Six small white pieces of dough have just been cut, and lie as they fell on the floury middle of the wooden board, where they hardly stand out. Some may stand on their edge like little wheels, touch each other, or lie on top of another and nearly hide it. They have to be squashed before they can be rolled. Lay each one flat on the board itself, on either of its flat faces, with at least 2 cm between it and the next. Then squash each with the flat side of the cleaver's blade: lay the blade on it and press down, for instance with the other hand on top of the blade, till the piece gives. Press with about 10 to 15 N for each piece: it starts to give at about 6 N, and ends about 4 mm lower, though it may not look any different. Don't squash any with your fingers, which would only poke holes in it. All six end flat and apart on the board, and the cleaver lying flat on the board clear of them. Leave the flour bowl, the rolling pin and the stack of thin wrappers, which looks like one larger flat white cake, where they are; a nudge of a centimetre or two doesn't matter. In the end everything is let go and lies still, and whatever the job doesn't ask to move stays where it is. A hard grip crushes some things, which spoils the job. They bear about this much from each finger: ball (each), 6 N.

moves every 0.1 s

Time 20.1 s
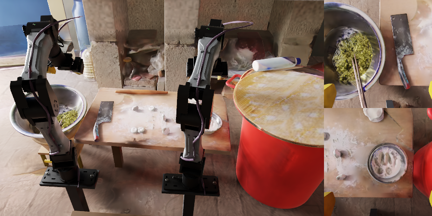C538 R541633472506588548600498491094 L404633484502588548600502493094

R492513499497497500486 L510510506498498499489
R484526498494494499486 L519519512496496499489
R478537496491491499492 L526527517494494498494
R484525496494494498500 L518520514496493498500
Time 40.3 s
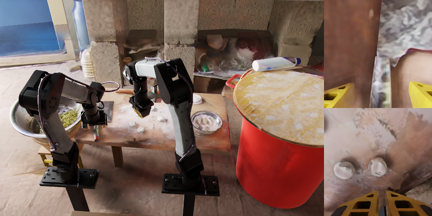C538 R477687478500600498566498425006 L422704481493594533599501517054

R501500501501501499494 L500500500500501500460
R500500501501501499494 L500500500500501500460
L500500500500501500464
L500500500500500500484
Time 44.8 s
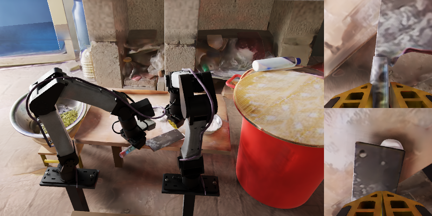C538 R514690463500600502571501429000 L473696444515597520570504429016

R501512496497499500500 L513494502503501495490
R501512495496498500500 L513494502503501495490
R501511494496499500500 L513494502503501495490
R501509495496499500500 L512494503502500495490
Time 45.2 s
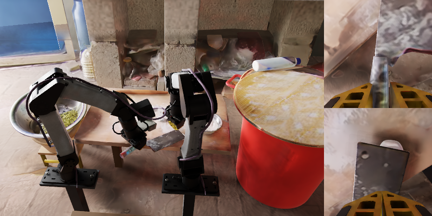C538 R514691463501600500571500430000 L474696443516597520569503428016

R500506497 L510494504502500495490
R499503499 L508495504502499496490
L506495503501499497490
L504496503
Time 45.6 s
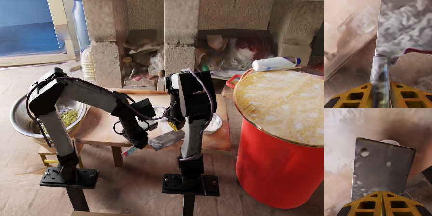C538 R514693462501600499571499430000 L476696444519596521569502428016

L502496502
L502496502
L502496502
L502496501
L502497501
L502497501
hold
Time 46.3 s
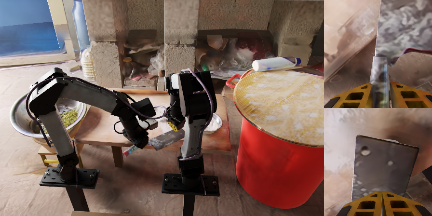C538 R514693462500600499571499430000 L477695444520596521569502428016

hold
hold
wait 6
R501506499 L499507499
R501511499 L499514499
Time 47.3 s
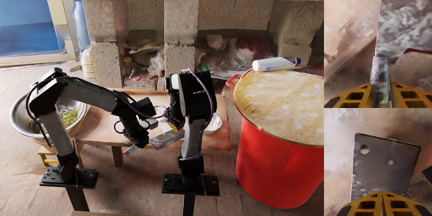C538 R514694462500600498571498430000 L477695444520596522569502428016

R500516500 L499520500
R500517504 L498526500
R499515506503500500500 L496524499
R499512507504500500500 L496518498
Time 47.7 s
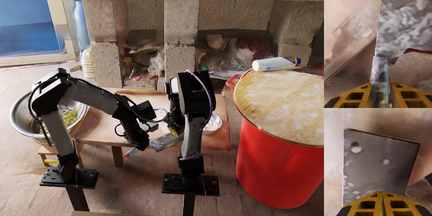C538 R514699460501600496571497430000 L477699444520595522569501428016

R499514507504500500500 L498512499
R500515508503500500500 L498510499
R500513507 L496510499
R500511506 L496509499
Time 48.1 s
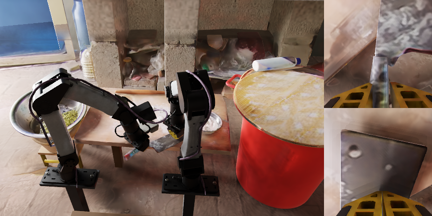C538 R514702460500600496571497430000 L477700444521595522569501428016

R500512504 L497507499
R500511504 L497506498
R501510502 L497503499
R502510499 L497501499
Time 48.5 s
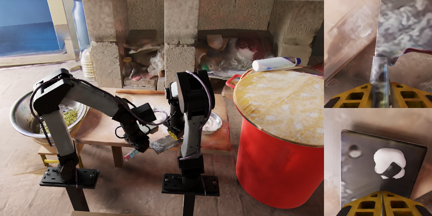C538 R514704460500600497571498430000 L477701444521595522569501428016

R502511496 L497500499
R502512494 L497499499
R503512493 L497499499
R503512493 L497499499
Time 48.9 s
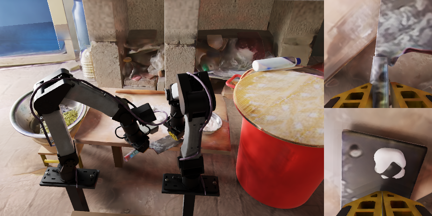C538 R514704460500600500571500430000 L477702444521595522569501428016

R503512493 L497499499
R502512492 L497499499
R502512492 L498499499
R503512493 L498499499
R503512493 L498499499
R503512493 L498499499
R502512493
R502512492
R502512492
R503512493
R503512493
R503512493
R503512492
R503512493
R503512493
R503512493
R503512492
R502512492
R502512492
R503512492
R503512493
R503497496 L499496500
R502483498 L499494500
R501481500 L499494500
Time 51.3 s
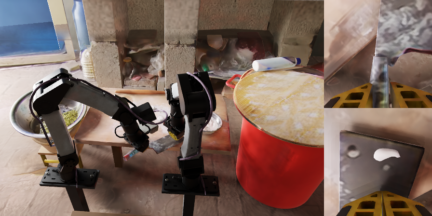C538 R514703460500600499571499430000 L476700444520596521569502428016

R501461505 L500486500
R500444509 L503478501
R500439508 L505468502
R501443502 L508462503502500497490
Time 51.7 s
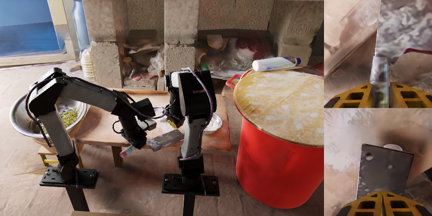C538 R513691464499600500571500430000 L474695443516597520569504428016

R495465495 L501472508502502495490
R486482496 L492484512502503495490
R474492501 L478496516502505496490
R467496508 L470502519501507497490
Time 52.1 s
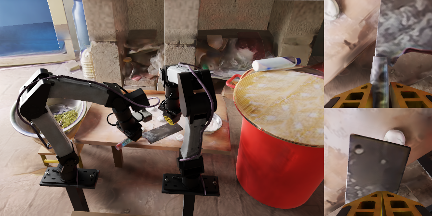C538 R508684463500600497573498432000 L468687447518596521569503428016

R464496514502503500500 L467505518500510498490
R463496517503504500500 L470504518500512497490
R461495518503504500500 L472504518501514496490
R460496519504504500500 L473504518501514495490
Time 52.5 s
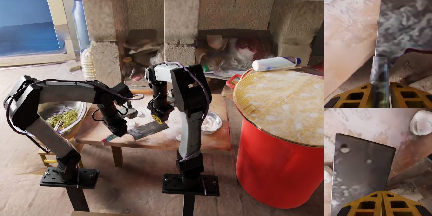C538 R496685466501600496574496433000 L453687453516597520567504425016

R460496519504504501500 L473504518501515495490
R460496518504504501500 L474503518501516495490
R460496519504504501500 L475503518501516494490
R459496519503504501500 L475504517501517494490
